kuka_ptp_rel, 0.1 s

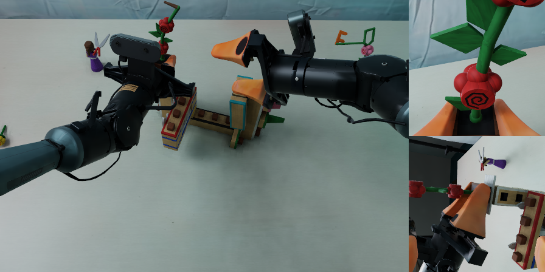R joints 8 92 -58 84 49 -28, 369 -69 246, 42 82 -39, -1 -43 -91, 97. L joints -38 102 -55 -42 -27 31, 438 56 190, 90 -28 -33, -29 -96 0, 31. Camera -11 -3 706, 48 -3 -88, -2 -100 2

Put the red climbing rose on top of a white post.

R: GRIP(97.5)
L: PTP_REL {A1 0.04, A2 0.55, A3 0.23, A4 -0.03, A5 0.56, A6 -0.15}
L: GRIP(0.0)
